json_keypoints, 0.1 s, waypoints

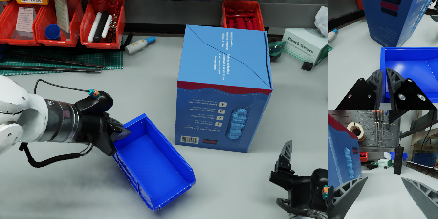R 446 -283 102, 98 -21 -5, -21 -98 -1, 76. L 467 112 84, 45 -53 -71, -76 -65 0, 3. Camera 73 -8 658, 63 5 -77, 9 -100 0
{"right": {"points": [328.3, -258.3, 107.2, 455.6, -236.1, 101.9, 435.5, -330.4, 101.1]}, "left": {"points": [412.1, 176.6, 170.0, 457.8, 105.0, 84.5, 475.3, 119.9, 84.4]}}

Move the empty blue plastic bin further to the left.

{"left": {"points": [411.5, 177.5, 170.8, 459.2, 107.3, 85.3, 474.3, 120.3, 85.4]}}
